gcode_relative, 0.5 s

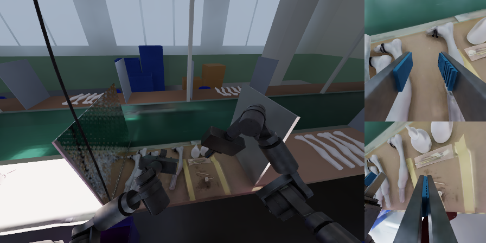R 447 -119 129, 24 32 -92, -9 -93 -35, 0. L 463 82 72, 74 -6 -67, -11 -99 -4, 38. Base. Camera 54 -1 585, 82 1 -57, 1 -100 1

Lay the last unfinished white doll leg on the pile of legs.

T2 G91 G1 X-0.8 Y-24.8 Z-0.7 A-0.5 B0.1 C-3.3 S39.4
